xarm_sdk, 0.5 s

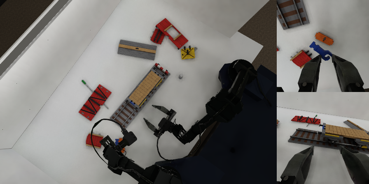R 227 91 56, 96 -3 -29, 2 -99 16, 69. L 252 334 78, 1 -2 -100, -96 26 -2, 27. Camera 177 251 1280, 13 -17 -98, -80 -60 0
right.set_servo_cartesian([227.2, 91.0, 55.6, 150.7, -70.5, 28.9])
right.set_gripper_position(846)
left.set_servo_cartesian([252.2, 333.7, 78.3, -179.0, -1.1, -105.4])
left.set_gripper_position(335)

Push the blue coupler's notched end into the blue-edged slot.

right.set_servo_cartesian([227.2, 91.0, 55.7, 150.8, -70.5, 28.8])
right.set_gripper_position(850)
left.set_servo_cartesian([299.0, 272.0, 88.8, -176.2, -1.7, -123.5])
left.set_gripper_position(0)
